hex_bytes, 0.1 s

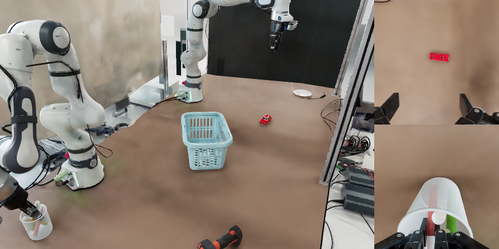R -548 782 665, 25 95 21, -82 9 57, 14. L 510 399 1537, 1 100 -2, -52 -1 -85, 88. Camera 857, 0 50 86, 100 0 0

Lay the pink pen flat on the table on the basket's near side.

7E97FD7C0800800800FFF800800800800800800000
